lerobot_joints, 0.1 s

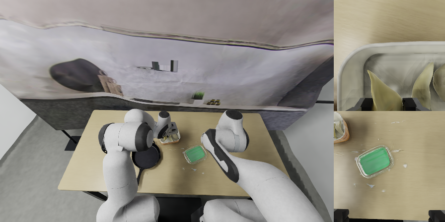R joints 0 -38 0 -158 0 120 45, 333 -220 308, 0 0 -100, 0 -100 0, 78. L joints 8 30 -20 -127 21 153 3, 525 87 55, -1 -1 -100, 23 -97 1, 28. Camera -63 55 1083, 64 2 -77, 2 -100 -1
{"right_j1.pos": 0.2, "right_j2.pos": -37.8, "right_j3.pos": -0.2, "right_j4.pos": -157.8, "right_j5.pos": 0.2, "right_j6.pos": 120.2, "right_j7.pos": 45.0, "right_grip.pos": 100, "left_j1.pos": 7.9, "left_j2.pos": 29.6, "left_j3.pos": -20.4, "left_j4.pos": -126.9, "left_j5.pos": 21.3, "left_j6.pos": 153.1, "left_j7.pos": 2.7, "left_grip.pos": 36}

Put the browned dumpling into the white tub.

{"right_j1.pos": 0.2, "right_j2.pos": -37.8, "right_j3.pos": -0.2, "right_j4.pos": -157.8, "right_j5.pos": 0.2, "right_j6.pos": 120.2, "right_j7.pos": 45.0, "right_grip.pos": 100, "left_j1.pos": 6.1, "left_j2.pos": 32.7, "left_j3.pos": -18.1, "left_j4.pos": -125.8, "left_j5.pos": 23.3, "left_j6.pos": 155.6, "left_j7.pos": 1.1, "left_grip.pos": 31}
